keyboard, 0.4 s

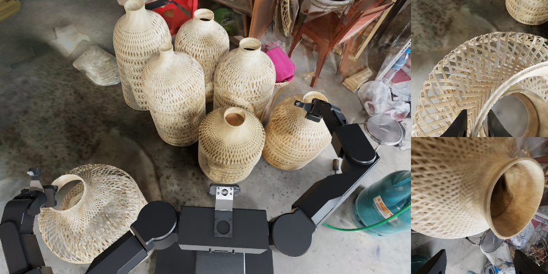R 549 1013 747, 26 80 53, 34 -60 73, 55. L -549 876 296, -4 77 63, 100 2 4, 16. Camera 1683, 0 86 51, 100 0 0

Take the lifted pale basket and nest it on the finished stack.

R> z2 L> a1 f11 x16
